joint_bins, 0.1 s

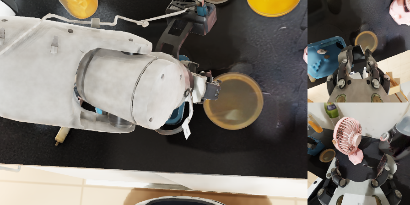R joints -111 -62 147 -118 -17 -43 54, 349 -450 165, 89 36 -28, 37 -93 -4, 120. L joints -32 -95 25 -96 -81 49 -6, 359 -138 99, 33 -24 -91, -34 -93 12, 32. Camera 150 -209 699, 27 24 -93, 7 -97 -23

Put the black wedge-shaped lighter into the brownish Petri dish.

128 128 128 128 128 128 128 255 132 115 132 139 121 123 136 57
